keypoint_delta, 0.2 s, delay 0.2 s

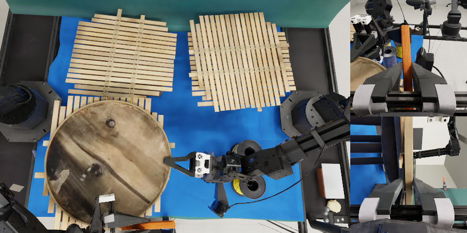R 13 591 21, -100 1 6, -1 -100 1, 9. L -36 543 -115, 97 21 12, 12 2 -99, 12. Camera 791, 5 97 23, 100 -5 0

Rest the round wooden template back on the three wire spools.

R500500500500495500500505500 L528495502499493524496494513
